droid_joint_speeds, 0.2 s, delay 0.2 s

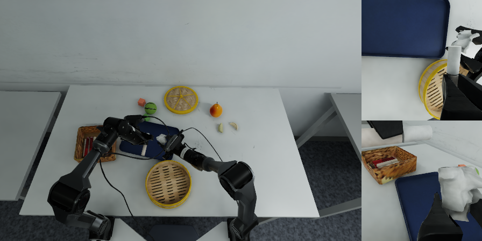R joints 36 110 -50 -23 -42 8, 366 47 137, 58 77 -27, 81 -58 8, 42. L joints -21 90 -81 -14 68 -12, 316 120 215, 19 -32 -93, -13 -94 30, 14. Camera -103 -31 1045, 54 -1 -84, 1 -100 2

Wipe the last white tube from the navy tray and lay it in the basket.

[-0.23, -0.30, 0.34, 0.11, -0.04, -0.11, 0.62, 0.39, 0.05, 0.09, -0.03, -0.02, 0.29, 1.00]
